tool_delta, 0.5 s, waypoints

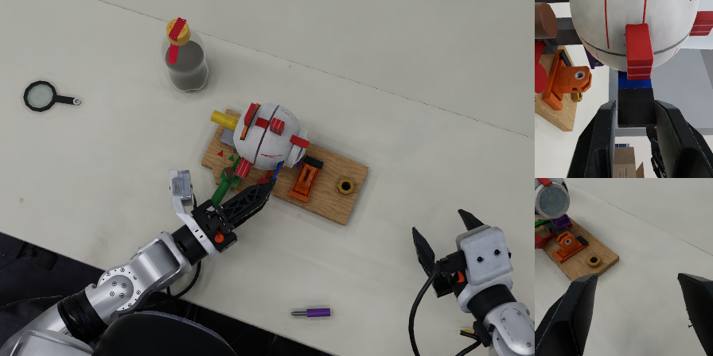R 212 800 151, -33 43 84, 93 1 37, 57. L -4 841 204, 81 -1 59, 2 -100 -4, 26. Camera 941, 0 97 26, 100 0 0

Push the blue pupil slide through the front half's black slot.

R500501500500500500501 L509502514498501501474
